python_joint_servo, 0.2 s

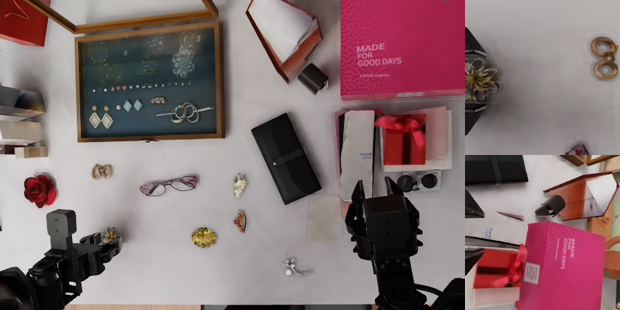R joints 53 -82 15 -141 -66 0 -46, 244 -257 176, 63 11 -76, 17 -99 0, 33. L joints 61 50 -1 -122 63 35 31, 89 325 16, 22 -1 -98, -2 -100 0, 51. Camera 309 -216 876, -2 27 -96, 1 -96 -27
right.servo_j([0.930, -1.439, 0.264, -2.456, -1.146, 0.002, -0.796])
right.gripper.move(0.033)
left.servo_j([1.063, 0.876, -0.025, -2.135, 1.097, 0.602, 0.538])
left.gripper.move(0.051)

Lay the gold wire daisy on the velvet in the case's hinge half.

right.gripper.move(0.032)
left.servo_j([1.060, 0.878, -0.024, -2.132, 1.104, 0.611, 0.540])
left.gripper.move(0.042)
